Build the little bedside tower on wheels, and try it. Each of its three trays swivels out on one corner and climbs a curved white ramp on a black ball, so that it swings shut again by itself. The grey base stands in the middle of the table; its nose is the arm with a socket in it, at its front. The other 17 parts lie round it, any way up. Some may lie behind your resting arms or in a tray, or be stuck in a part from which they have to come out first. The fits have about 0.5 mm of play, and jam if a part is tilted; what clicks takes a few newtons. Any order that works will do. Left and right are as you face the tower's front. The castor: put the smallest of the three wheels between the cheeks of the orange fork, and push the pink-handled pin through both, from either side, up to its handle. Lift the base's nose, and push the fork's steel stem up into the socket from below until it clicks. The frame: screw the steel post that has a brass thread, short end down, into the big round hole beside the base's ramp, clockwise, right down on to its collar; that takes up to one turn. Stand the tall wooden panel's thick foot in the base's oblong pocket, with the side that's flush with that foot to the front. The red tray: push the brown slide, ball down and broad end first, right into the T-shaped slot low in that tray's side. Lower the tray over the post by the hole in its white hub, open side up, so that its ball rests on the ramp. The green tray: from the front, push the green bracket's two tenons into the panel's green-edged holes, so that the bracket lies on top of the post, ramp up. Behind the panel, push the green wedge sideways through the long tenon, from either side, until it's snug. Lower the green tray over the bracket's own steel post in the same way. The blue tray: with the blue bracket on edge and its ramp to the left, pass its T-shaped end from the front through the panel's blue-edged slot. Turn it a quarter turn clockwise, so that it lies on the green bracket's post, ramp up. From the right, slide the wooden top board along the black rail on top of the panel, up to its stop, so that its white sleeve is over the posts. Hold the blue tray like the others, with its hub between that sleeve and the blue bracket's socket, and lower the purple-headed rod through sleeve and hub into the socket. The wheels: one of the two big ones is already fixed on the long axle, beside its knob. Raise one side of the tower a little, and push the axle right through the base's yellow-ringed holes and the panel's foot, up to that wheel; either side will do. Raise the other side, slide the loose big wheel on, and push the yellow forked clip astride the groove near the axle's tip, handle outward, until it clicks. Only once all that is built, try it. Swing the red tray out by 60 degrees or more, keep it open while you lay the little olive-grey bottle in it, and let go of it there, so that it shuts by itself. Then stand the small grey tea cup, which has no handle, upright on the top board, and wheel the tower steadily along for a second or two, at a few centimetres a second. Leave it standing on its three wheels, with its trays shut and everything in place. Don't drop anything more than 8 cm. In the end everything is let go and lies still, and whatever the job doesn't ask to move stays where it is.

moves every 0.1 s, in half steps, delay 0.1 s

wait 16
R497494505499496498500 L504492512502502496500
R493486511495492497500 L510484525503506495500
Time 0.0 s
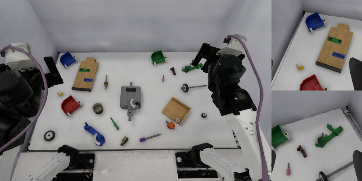C558 R578616366527510596595511472093 L418604340472512595596506527093

R482476519492482496500 L522480547503514490500
R473460524489474496500 L532476566503520488500
R467448523490468497500 L539470581504528482500
R462448520490464497500 L543466586505532481500
R461460515490464497500 L539462579510532480500
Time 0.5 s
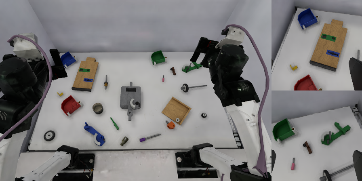C558 R574612370517516597598508482093 L421606350478519596598505521093

R465470510489466499500 L536458566512530480500
R468476505490470500500 L532458554514528482500
R474476503492474499500 L522450541515524483500
R477476500494478499500 L517446535516520485500
R480478500497482500500 L516452530516516488500
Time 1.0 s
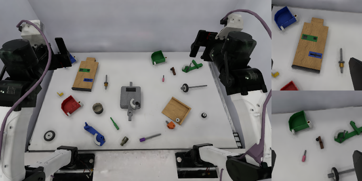C558 R569608373500523597600508498093 L424608363493526596600497508093

R484478500499486498500 L515456526515514490500
R488478501500488500500 L513458523515512490500
R494476499502492499500 L506454518517510492500
R497476500504494499500 L504452512518506494500
R499478498504496499500 L502452506518504494500
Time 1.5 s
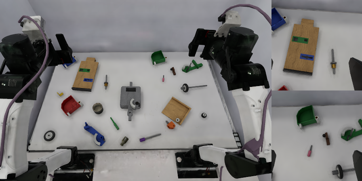C558 R566608374493527596599509505093 L426609367500527596600493502093

R500478497507498499500 L504456502515504496500
R500478497507500499500 L504464499513502497500
R500478497508500501500 L503468498512502499500
R500478497508500501500 L502468499512502499500
R500478497508500501500 L502468499512502499500
R500478497508500501500 L502468499512502499500
R500478497508500501500 L502468499512502499500
R500478497508500501500 L502468499512502499500
R500478497507500499500 L502468499512502499500
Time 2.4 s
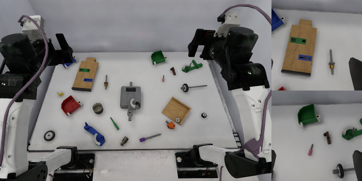C558 R566608374492527596599509506093 L427608367501527596600492501093

R499478498507500499500 L502468499512500499500
R499478498506500501500 L499472498510500500500
R502478499507500502500 L499482498507500499500
R503478498507500502500 L499490498
R502478499507500499500 L498492497
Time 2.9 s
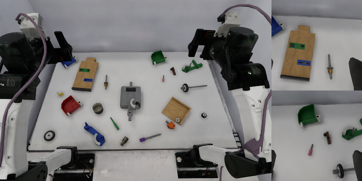C558 R566608373492527596599509506093 L427605368502523597600492499093

R500480497507500499500 L498494497
R502478499507500499500 L498494497
R502480499506500501500 L498494497
R500480497506500501500 L498494497
R499478498506500501500 L498494497
R500478497506500501500 L496494498
R500478497508500501500 L498496497
R502478499506500501500 L496496498
R500478497506500501500 L497496500
R499480498506500501500
R499478498506500501500
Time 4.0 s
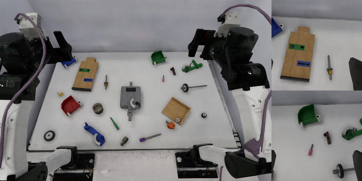C558 R566608373492527596599509506093 L427605367503522598600491499093

R499478498507500499500
R501464482508500501500 L501498489497498500500
R500448464508502504500 L504496476492498499500
R497456441497500502500 L509510460479498499500
R494470421486500501500 L512532444466500499500
R495496410477500500500 L512556437454500500500
R499520414469502499500 L507572438450498501500
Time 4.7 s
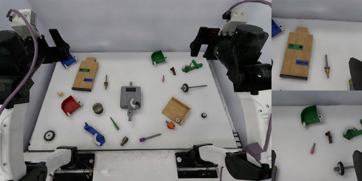C558 R565603369491526596599509507093 L428599363503521598600491499093

R505532425469504499500 L507576444451498503500
R504530438472504500500 L503572449454498503500
R505526448476504499500 L501562456461498503500
R505518458482504499500 L500554464467498503500
R505508471490504500500 L500548477472498504500
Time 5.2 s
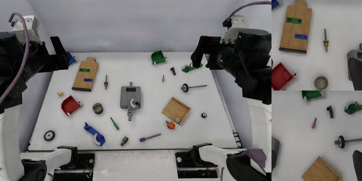C558 R564606355490541591599509508093 L429604353505538592600490499093

R505504483493504501500 L500542484478498505500
R504506492494504499500 L499536493482498504500
R503508495494504499500 L499534496484498502500
R503512500493504501500 L499532496487498503500
R502516503493502501500 L499532496487498503500
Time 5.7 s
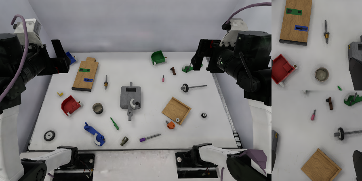C558 R565607353490545589599508507093 L429605351505542591600491499093

R502520506492502499500 L499532496487500503500
R501522507492502499500 L499532496487498503500
R498520507492502499500 L499532496487500503500
R499518506492502499500 L500532497487500503500
R501516504493502501500 L499532496487500503500
R501514504493502501500 L499532496487498503500
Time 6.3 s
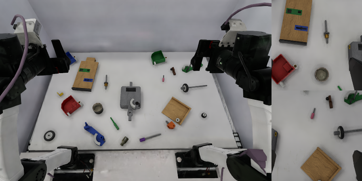C558 R565608353490546588599508507093 L429605351505542590600491499093

R501514504493502501500 L499532496487498503500
R500514503493502501500 L499532496487498503500
R500514503493502501500 L500532497487500503500
R500512503494502499500 L500532497487500503500
R500512503494502499500 L500530497487500503500
R501512504494502499500 L500530497487500503500
R502512503494502499500 L500530497488500501500
R502512503494502499500 L500528497488500501500
R501512504494502499500 L502528499490500503500
R500512503494502499500 L500526497490500503500
R500512503494502499500 L500526497490500503500
R502512503494502499500 L499526498490498503500
R501512504494502499500 L500526497490500503500
R501512504494502499500 L499526498490500503500
R501512504494502499500 L499526498490498503500
R501512504494502499500 L499526498490500503500
R501512504494502499500 L500526497490500503500
R502512503494502499500 L499526498490498503500
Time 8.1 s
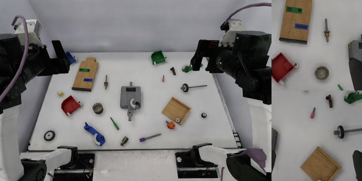C558 R564609354490547588599508507093 L429606350505543590600491499093

R501510502 L500526497490500503500
R503510500 L499526498490498503500
R501510502 L499526498490498503500
R501508502 L499526498490498503500
R501508502 L499526498490498503500
R501508502 L499526498490498503500
R501508502 L499524498491500502500
R501508502 L499518498493500501500
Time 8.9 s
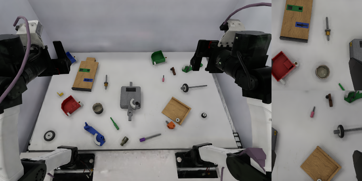C558 R564609354490547588599508507093 L429608350504545589600492500093

R501508502 L499510498
R501508502
R501508502
R501508502
R500514487491504502500 L505506483494500499500
R499520470488506501500 L510510467492500499500
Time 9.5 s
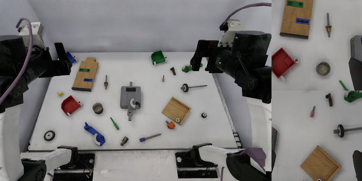C558 R564610354490548587599508507093 L429609350504547588600492500093

R493532447483506501500 L514524443486500498500
R489542427479504499500 L517532425482498499500
R495534435482504499500 L508526435484496500500
R506530427483506498500 L501532430483494501500
R512528422483508495500 L494538428480492503500
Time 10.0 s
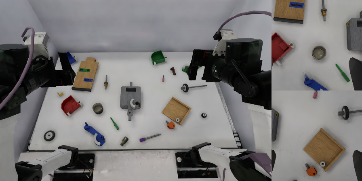C558 R561615345490557582599508506093 L433613340507553584600491497093

R510532413482506494500 L493540424479492506500
R517530415484506492500 L489536422482494506500
R527528428487508493500 L480530432485492507500
R528526442488510491500 L475528446486490508500
R524524453489508493500 L478524456488492507500
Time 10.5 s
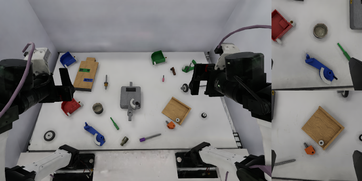C558 R562619331492563577600506506093 L433618327506560579600493498093

R519520462489506493500 L483520465489494506500
R519518470492508493500 L485518474489494506500
R517514474493506495500 L487516477492494506500
R515510478496506495500 L488512479494494505500
R515508483498506497500 L489508486495494504500
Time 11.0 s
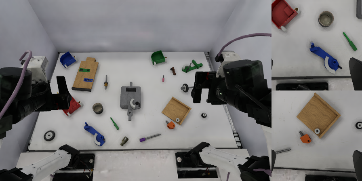C558 R563621326494567574600504505093 L432620321503564577600496499093

R513506490498504497500 L488506491497494502500
R508498497502502499500 L493498501501494502500
R504490502506500501500 L495492507504496499500
R501490502 L495492507504496499500
R501490502 L495492507
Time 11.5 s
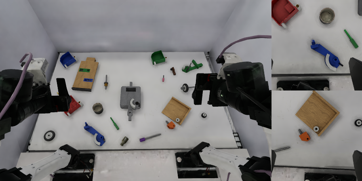C558 R564622324494567574600503505093 L431621320503565576600496500093

R501490502 L497492505
R504490502 L497492505
R504490502 L499492506
R503490500 L499492506
R501490502 L499492506
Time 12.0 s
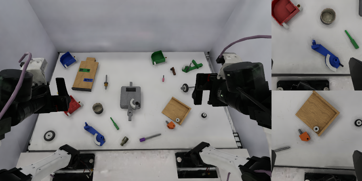C558 R564622324494567574600503505093 L431621320502565576600496501093

R501490502 L501492504
R504490502 L501492504
R504490502 L501492504
R503490500 L501492504
R501490502 L501492504
R501490502 L501492504
R503490500 L504502515503500500490
R504490502 L506512523500500500490
R504490502 L513534543497500500493
R504490502 L520548558497500500500
R501490502 L520538551
R501490502 L525534557503502498490
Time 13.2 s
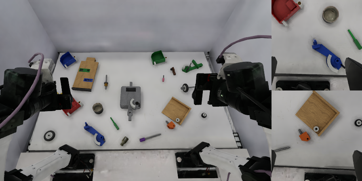C558 R564622324494567574600503505093 L432628324499569572600498503083

R501490502 L524534563503502495490
R503490500 L524550573500500497493
R503490500 L519536559
R502490503 L524536563500502497490
R502490503 L525538567500502497490
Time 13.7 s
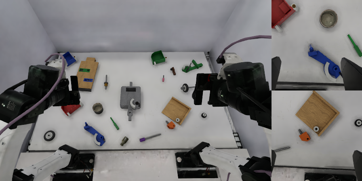C558 R564621324494567574600503505093 L435637332499572570600498503072

R502490503 L525554574498502497493
R501490502 L519542559
R500490503 L521542562500502497490
R500490503 L524544565500502497490
R502490503 L525552570500502497493
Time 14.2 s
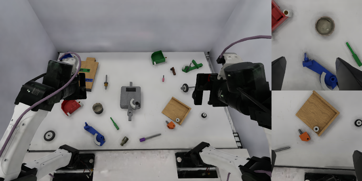C558 R564621324494567574600503505093 L439647342499575566600499503057

R502490503 L519542559
R502490503 L517544560499500498500
R501490502 L520544564500500497500
R501490502 L523556571498500497500
R501490502 L516548556
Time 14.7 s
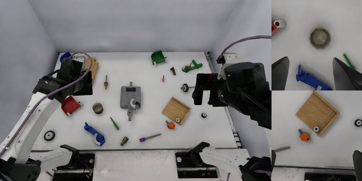C558 R564621324494567574600503505093 L442657352498577563600499503054

R502490503 L517548558498500497500
R502490503 L517546560499500496500
R502490503 L522558569498500497500
R501490502 L515552554
R500490503 L515552554496498498500
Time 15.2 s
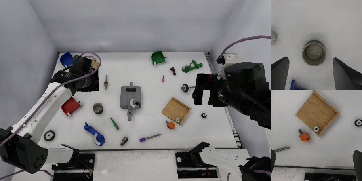C558 R564621324494567574600503505093 L446668362498581559600500504054

R501490502 L516550559498498497500
R502490503 L519558569498498497500
R502490503 L515544557
R501490502 L516538562501498494500
R500490503 L518532568502498493500
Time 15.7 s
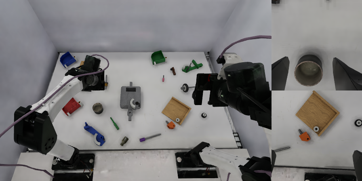C558 R564621324494567574600503505093 L449681369496585553600502503054

R501490502 L522542579501498494500
R502490503 L518532565
R502490503 L517532563501498494500
R502490503 L514524560503498495500
R501490502 L516524566505496493500
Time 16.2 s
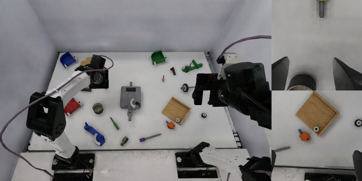C558 R564621324494567574600503505093 L452691378496587549600503503054

R501490502 L513530558502496493500
R500490503 L509518544502496493500
R502490503 L504508540505498493500
R502490503 L501504537506498495500
R502490503 L501506537506498495500
